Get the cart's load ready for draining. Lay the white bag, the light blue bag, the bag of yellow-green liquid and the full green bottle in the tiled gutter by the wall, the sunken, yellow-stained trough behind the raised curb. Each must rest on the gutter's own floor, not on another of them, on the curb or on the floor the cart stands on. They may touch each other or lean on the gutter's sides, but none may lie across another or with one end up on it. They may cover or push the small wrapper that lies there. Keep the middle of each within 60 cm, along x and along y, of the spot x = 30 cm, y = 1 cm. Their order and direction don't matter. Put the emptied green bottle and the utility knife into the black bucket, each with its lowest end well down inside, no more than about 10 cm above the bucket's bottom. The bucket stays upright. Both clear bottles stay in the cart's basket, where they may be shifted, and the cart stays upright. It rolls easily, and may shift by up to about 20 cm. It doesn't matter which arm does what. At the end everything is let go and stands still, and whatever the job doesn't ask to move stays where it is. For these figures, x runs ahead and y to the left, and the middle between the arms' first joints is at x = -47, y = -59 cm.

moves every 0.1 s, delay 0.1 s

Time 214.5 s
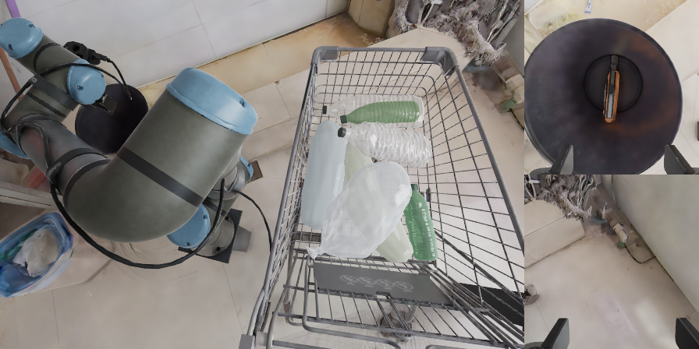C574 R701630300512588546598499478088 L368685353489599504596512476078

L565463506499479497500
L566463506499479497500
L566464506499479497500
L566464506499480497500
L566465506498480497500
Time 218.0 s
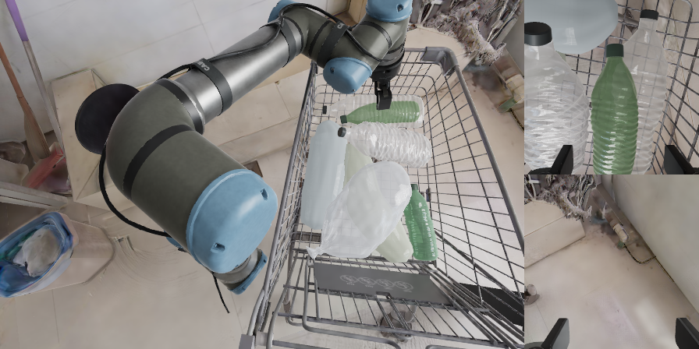C574 R701630300512588546598499478088 L557695354515599498497503600078

L500507499
hold
hold
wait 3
L493509500499500502481
L487517501497500503481
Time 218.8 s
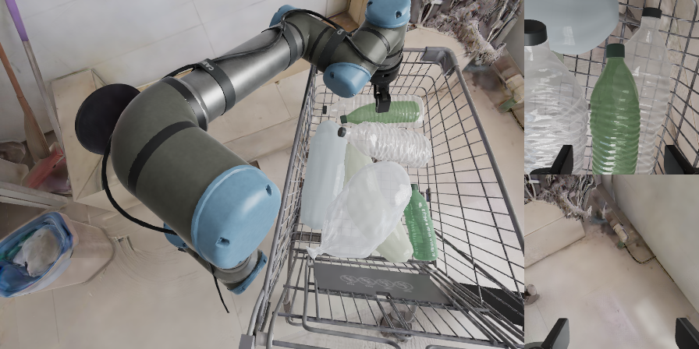C574 R701630300512588546598499478088 L557697354515599497497503600078

L478528502494499506482
L474533503493499507500
L477532502494499507500
L483528501496500505500
L492523499498500502500
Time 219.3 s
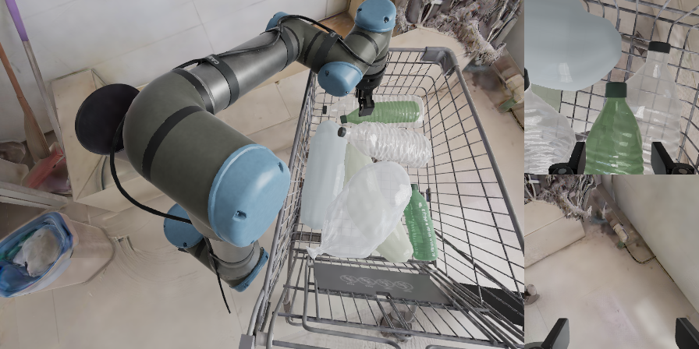C574 R701630300512588546598499478088 L547710354505599489495511599059

L496522499
L499519499
L500517499
L501514499
L501513499
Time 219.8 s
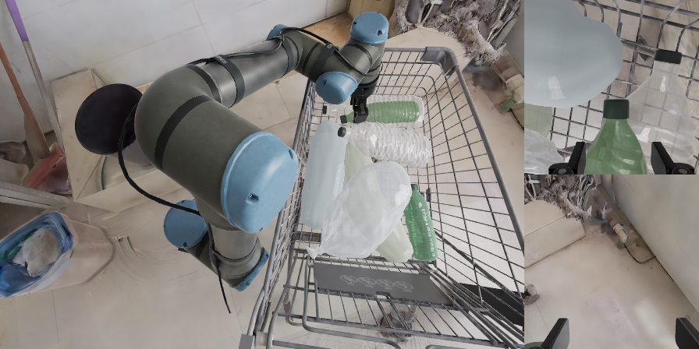C574 R701630300512588546598499478088 L546719354505599488495512599059

L501512498
L501512498
L501512498
L501512499
L501508499499500500460
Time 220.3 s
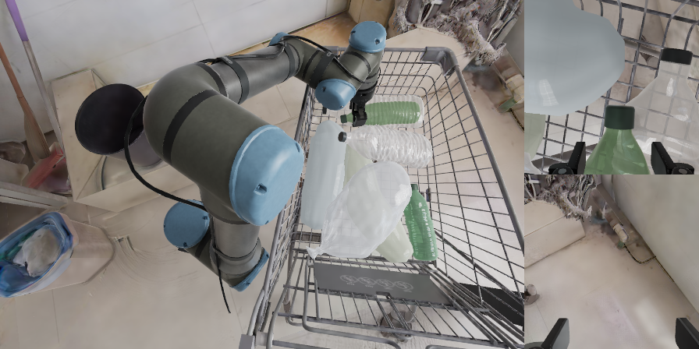C574 R701630300512588546598499478088 L546725353505599488495512599059

L501503500499500500460
L501500500500500500460
L500501500500500500460
L500500500500500500460
L500500500500500500460
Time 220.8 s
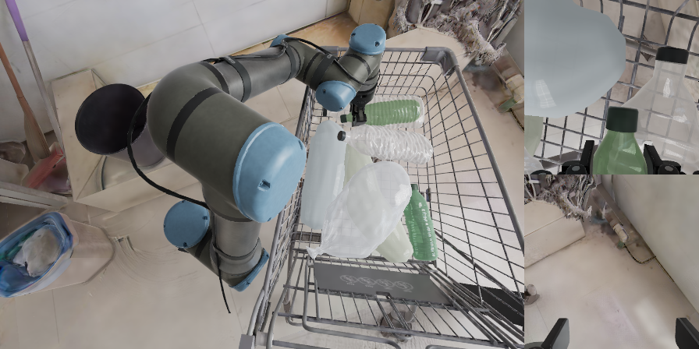C574 R701630300512588546598499478088 L546726353505599488495512599044

hold
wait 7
L499489501
L499477503
L499463504
L500457505
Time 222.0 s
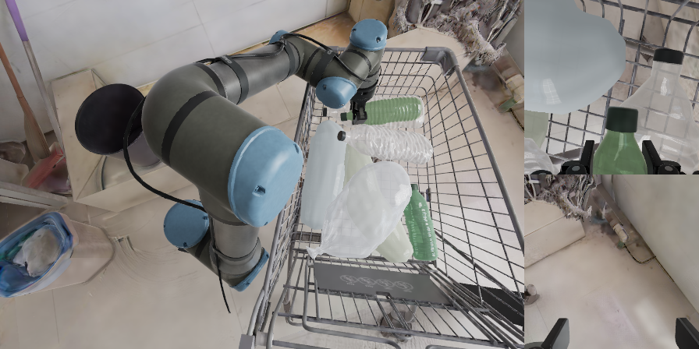C574 R701630300512588546598499478088 L546719353504599488495512599044

L501448504500500501490
L501442504
L501432503
L500426502
L500421502
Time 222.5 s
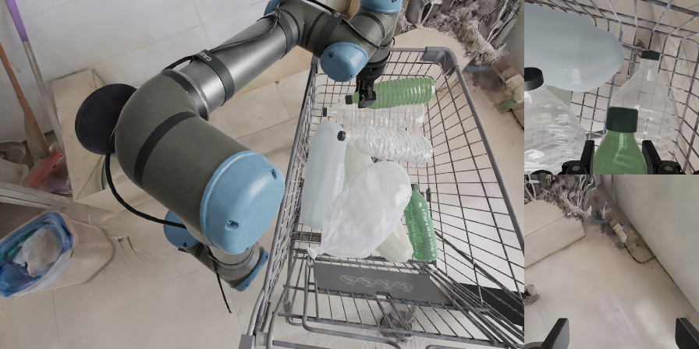C574 R701630300512588546598499478088 L546692355503599488495513599044

L500421501
L501429501
L502437501
L502455500
L501466500500500499490
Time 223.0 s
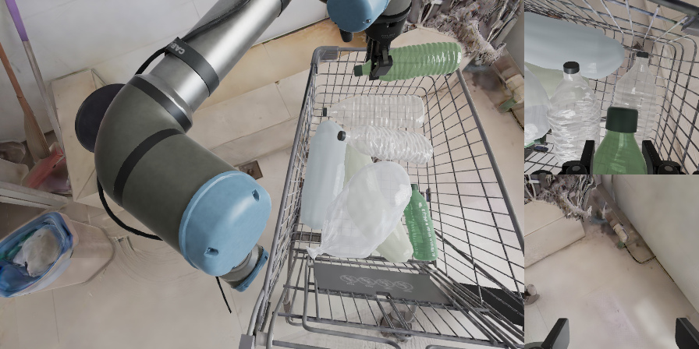C574 R701630300512588546598499478088 L547660355503599488495512599044

L500484499
L500492500
hold
hold
L492491502
L485483504
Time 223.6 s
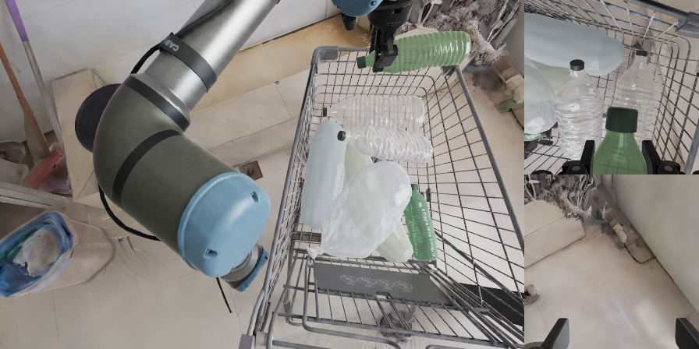C574 R701630300512588546598499478088 L546657355504599488495513599044

L469471507
L460465509
L442465511501500503490
L433470511502501505490
L423481509503502507490
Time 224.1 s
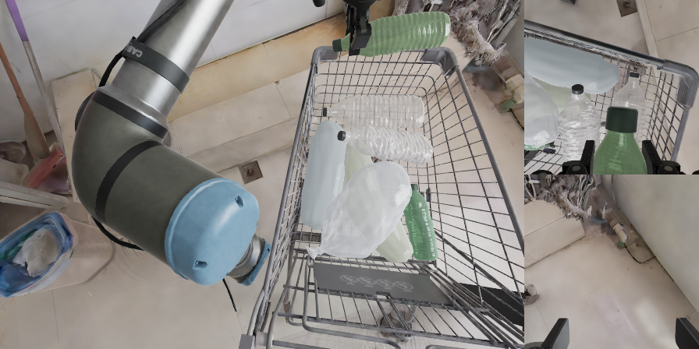C574 R701630300512588546598499478088 L526643360501599489495511599044

L422490507503502507490
L420496506503502508490
L420495506503502508490
L420496506503502508490
L421496505503502508490
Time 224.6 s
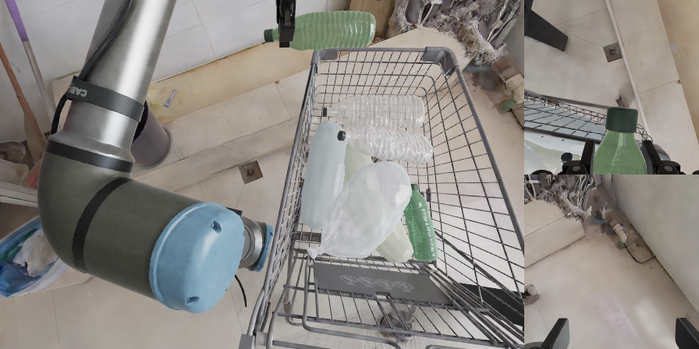C574 R701630300512588546598499478088 L489639363489599494498506600044

L421498505503502508490
L420499505503502508490
L420503504503501508490
L420505503503501508490
L421507502503502508490
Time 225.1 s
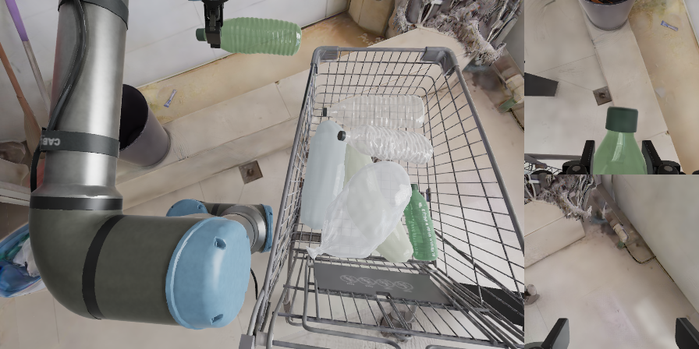C574 R701630300512588546598499478088 L452640366476597499500501600044

L421508502502502508490
L421511500503502508490
L421513499503501508490
L422515497504502507490
L423516497503502507490
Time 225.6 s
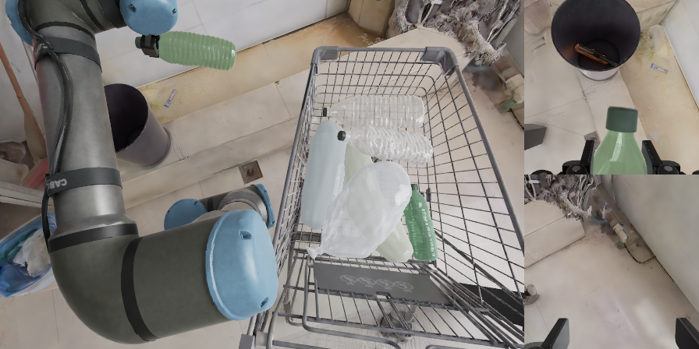C574 R701630300512588546598499478088 L416645366464593505503496600043

L423519494504502507490
L423520493504501508490
L423521492504501508490
L424521493504502507490
L424522493504502507490
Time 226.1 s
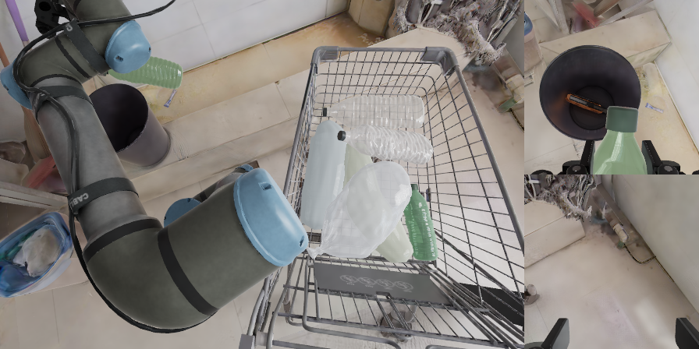C574 R701630300512588546598499478088 L380654364453588512506490599043

L424523493505502507490
L425523494504501507490
L425524494504502507490
L432534495503501506490
L438543495502501505490
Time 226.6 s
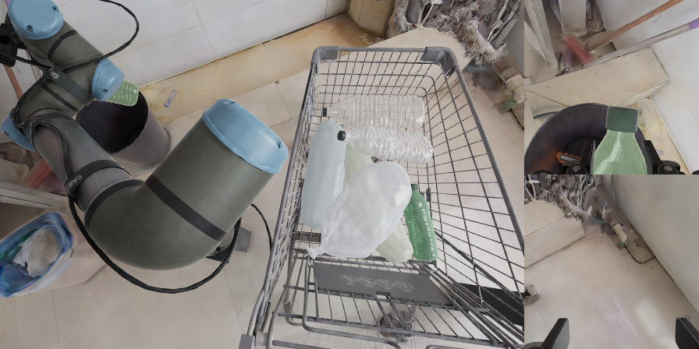C574 R701630300512588546598499478088 L345665361444581520511484598043

L464556497
L485563499
L501566500
L501564500
L501563500
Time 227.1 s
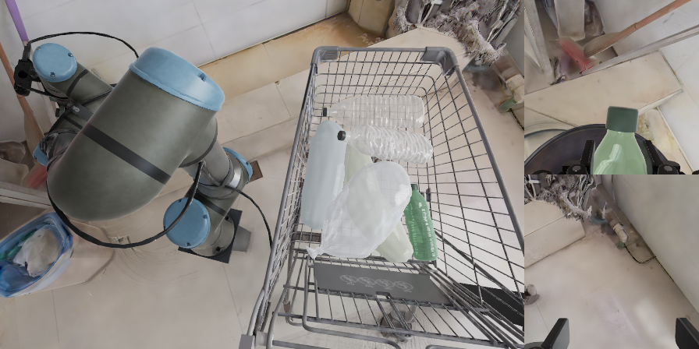C574 R701630300512588546598499478088 L336692360442579520511483598043

L501564500
L501562500
L501561500
L500551500
L501542500
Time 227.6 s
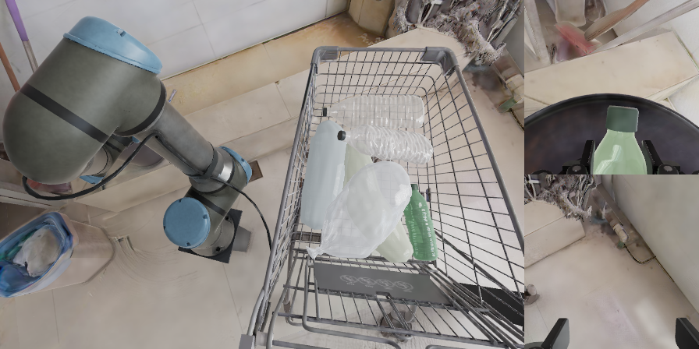C574 R701630300512588546598499478088 L336720361442579520511483598043

L501532500
L501530499
L500528499
L501528499
L501526500
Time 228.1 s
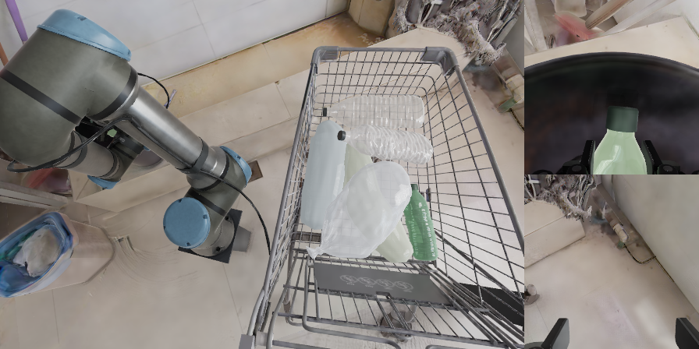C574 R701630300512588546598499478088 L336733361442579520511483598043

L501524500
L500514500
L500506500
hold
hold
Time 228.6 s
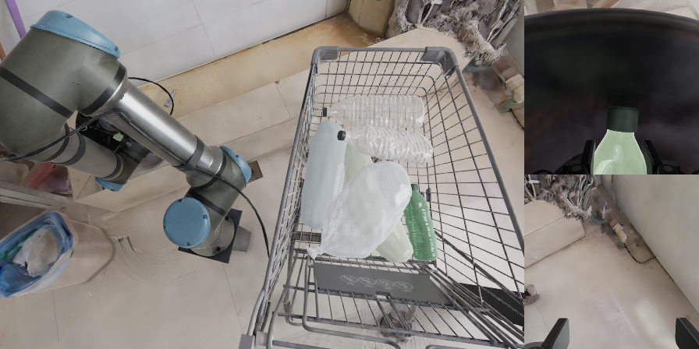C574 R701630300512588546598499478088 L336739361443579520511483598043

L500500500500500500537
L500500500500500500537
L500500500500500500537
L500500500500500500529
L500500500500500500516
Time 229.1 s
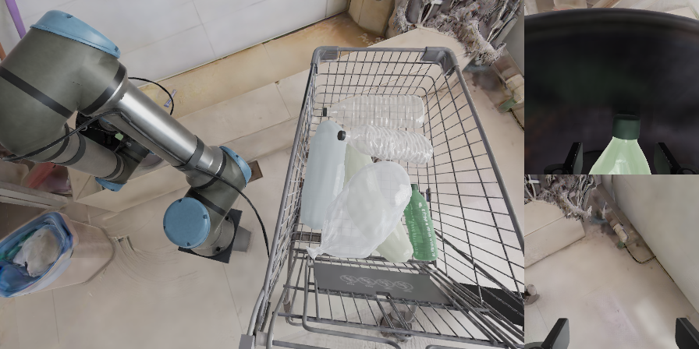C574 R701630300512588546598499478088 L336739361443579520511483598077

hold
hold
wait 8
L500489500
L500478500
L500457500
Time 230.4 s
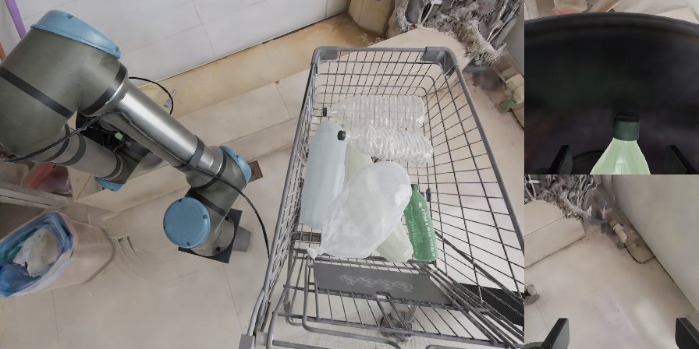C574 R701630300512588546598499478088 L336735361443579520511483598080

L500445500
L500430500
L499426500
L499423500
L499423500
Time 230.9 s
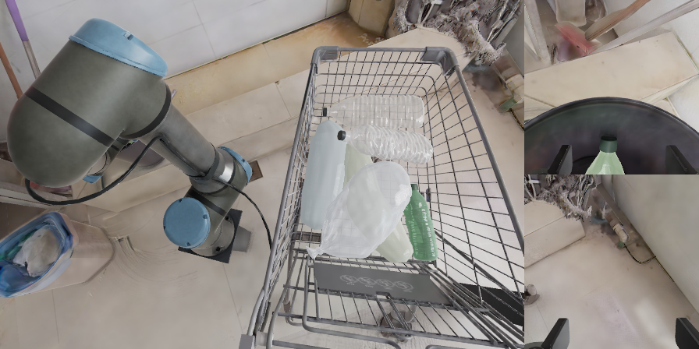C574 R701630300512588546598499478088 L336706360443580520511484598080

L499430500
L499438499
L499457500
L500468500
L500486500
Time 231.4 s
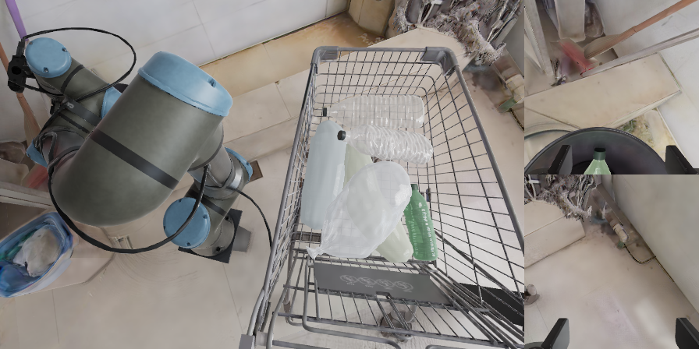C574 R701630300512588546598499478088 L336681360443579520511484598080

L500493500
hold
hold
L510497500499499500500
L520494500498498501500
L539488500497496501500
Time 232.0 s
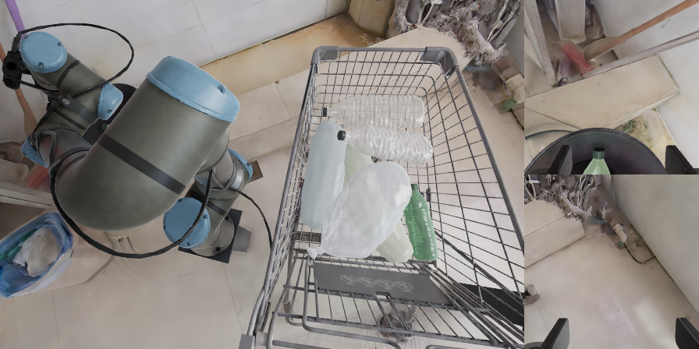C574 R701630300512588546598499478088 L339678360442579519510485598080

L550485499495494500500
L563480498494493500500
L568478498494492501500
L572477498494492502500
L572477498494491502500
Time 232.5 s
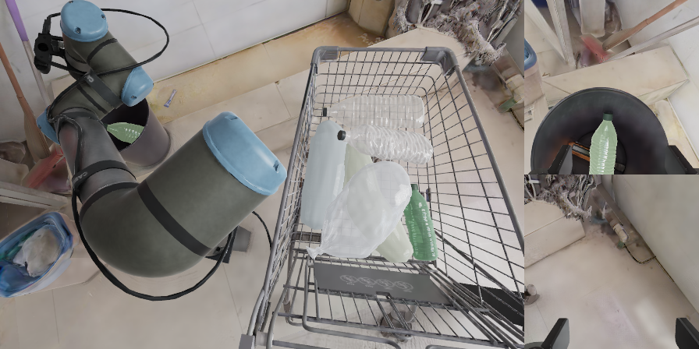C574 R701630300512588546598499478088 L367670360440580505499493600080

L571476496494492501500
L571476496495492501500
L571476493496493501500
L571476491497492502500
L570476487499493501500
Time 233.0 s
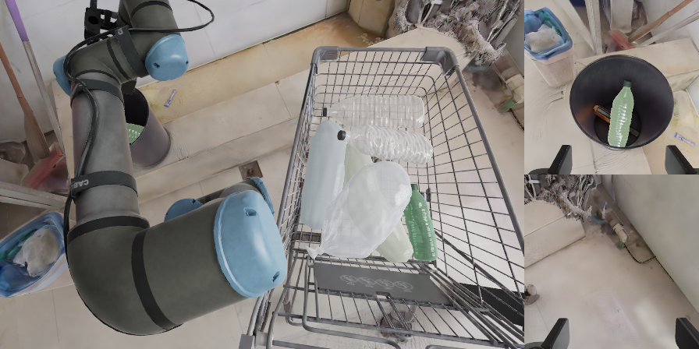C574 R701630300512588546598499478088 L400659357439579491487502599080

L570475485501493501500
L569476481503494500500
L568475478505495500500
L567476475506495500500
L566475474506495499500
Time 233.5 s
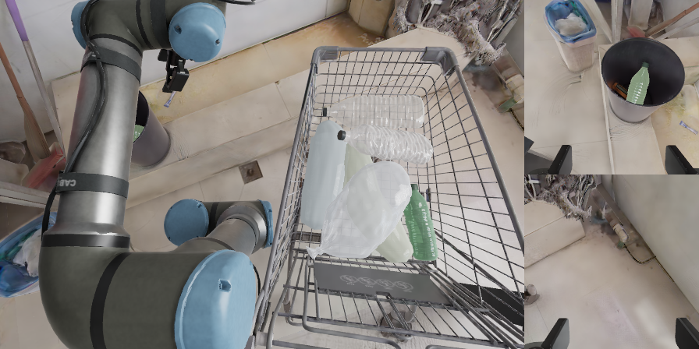C574 R701630300512588546598499478088 L432648348439579489477497597080

L566475474506495499500
L566476474506495498500
L566476473507495499500
L566476472507495498500
L566478470507494499500
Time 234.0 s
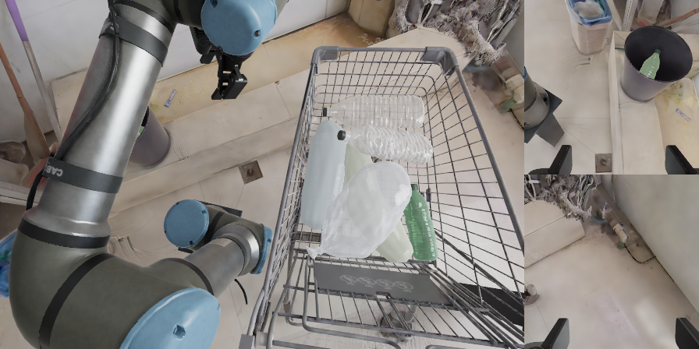C574 R701630300512588546598499478088 L463636335442581492469487594080

L566480469506493498500
L566484467506492498500
L566486466506492498500
L564493462506491498500
L563497459506489498500
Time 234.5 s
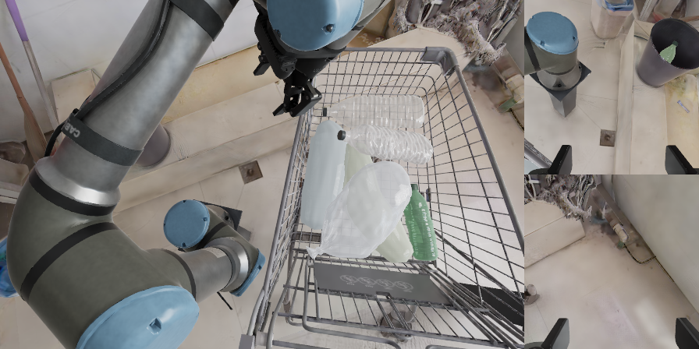C574 R701630300512588546598499478088 L493629319446584494457479588080

L560506455506487498460
L558511452506486498460
L550522449506485498460
L546527447506484498460
L539535446505483499460
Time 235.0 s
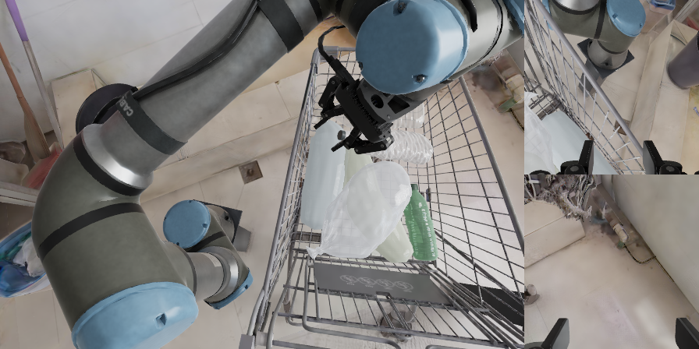C574 R701630300512588546598499478088 L518635297451586490438473573039

L536538445505483499460
L530545447504484499475
L527549448504484499492
L517553457503487500500
L510554464502489500500
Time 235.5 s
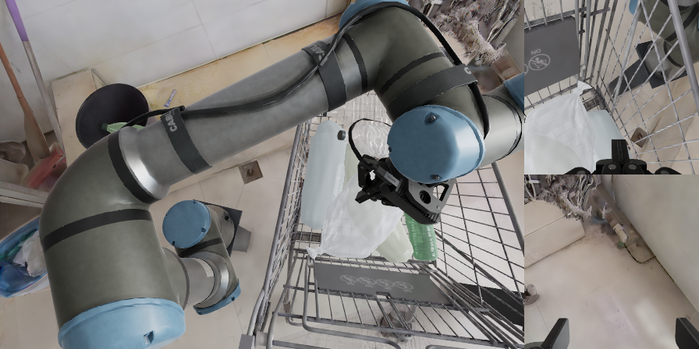C574 R701630300512588546598499478088 L532656273456588484421470553000

L501556474502493500500
L497556478501495500500
L490556485
L487556488501499500500
L484554491
